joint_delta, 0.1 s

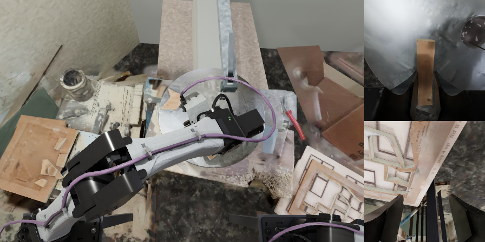R joints -98 156 66 2 0 5, -39 -600 -251, 0 -3 -100, -97 23 -1, 70. L joints -63 133 103 -61 -27 -94, 242 -63 17, 40 21 -89, 51 -86 3, 22. Camera 55 1 738, 32 0 -95, 1 -100 0

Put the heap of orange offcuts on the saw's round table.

R500500500500500500501 L493501484497503498483
